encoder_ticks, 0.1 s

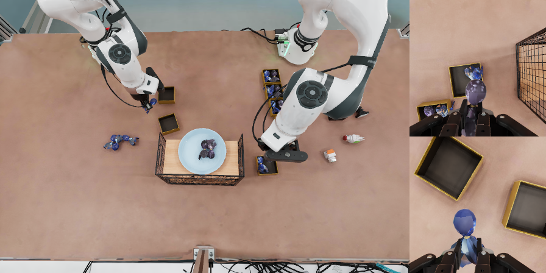R joints 20 5 17 -147 -5 150 -83, 352 -261 80, -1 -3 -100, 82 57 -3, 22. L joints -17 22 -8 -107 8 134 -25, 605 267 173, 11 -1 -99, -8 -100 0, 18. Camera 825 29 934, -35 -2 -94, 0 100 -2
2272,2100,2245,375,1991,3755,1105,22,1853,2293,1952,829,2136,3568,1762,18

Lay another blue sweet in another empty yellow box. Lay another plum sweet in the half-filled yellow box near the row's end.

2285,2070,2256,354,1955,3753,1061,0,1840,2341,1976,827,2159,3631,1687,0
